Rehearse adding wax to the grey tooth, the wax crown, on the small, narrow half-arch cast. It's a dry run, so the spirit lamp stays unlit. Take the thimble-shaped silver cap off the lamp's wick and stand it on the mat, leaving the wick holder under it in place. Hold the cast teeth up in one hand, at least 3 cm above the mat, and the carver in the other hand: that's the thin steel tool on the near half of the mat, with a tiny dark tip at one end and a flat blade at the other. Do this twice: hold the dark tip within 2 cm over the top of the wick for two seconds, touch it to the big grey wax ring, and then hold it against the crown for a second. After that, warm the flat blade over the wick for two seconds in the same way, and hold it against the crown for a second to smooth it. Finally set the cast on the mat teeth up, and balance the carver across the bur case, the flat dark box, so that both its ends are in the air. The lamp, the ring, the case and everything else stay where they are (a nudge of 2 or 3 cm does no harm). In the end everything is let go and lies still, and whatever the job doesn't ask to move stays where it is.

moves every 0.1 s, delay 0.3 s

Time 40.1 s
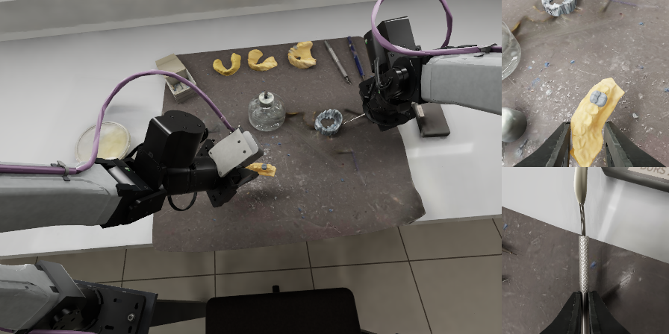C564 R556633343519587545539536415005 L492629305571561535544501410023

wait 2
R504493499
R509486496
R510472495
R510459493
R496453489503497501496
R482451486507495502496
R477461484507495502496
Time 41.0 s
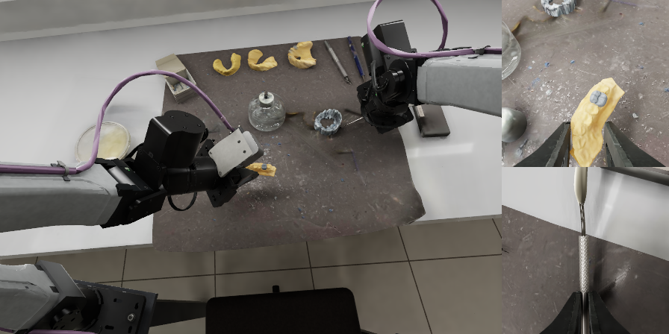C564 R556634342519588543539533414005 L492629305571561535544501410023

R469475477506494502496
R467484475506494502496
R468486475507495502496
R466481478509496503496
R465477481511496504496
